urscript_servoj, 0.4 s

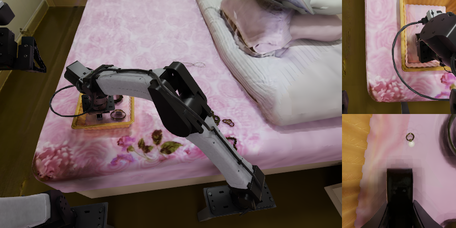R joints 53 143 121 -43 6 41, 369 199 32, 33 27 -90, 20 -96 -21, 21. L joints 13 77 97 -84 7 11, 273 288 313, 46 -2 -89, -2 -100 2, 98. Camera -68 14 569, 59 -14 -80, -14 -99 7
servoj([0.9169, 2.4924, 2.1047, -0.7493, 0.0997, 0.7224]) # right
rq_move(199) # right
servoj([0.2193, 1.3372, 1.6961, -1.4668, 0.1219, 0.1969]) # left
rq_move(1) # left

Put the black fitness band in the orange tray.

servoj([0.9182, 2.4941, 2.0995, -0.7374, 0.1103, 0.7298]) # right
rq_move(211) # right
rq_move(0) # left
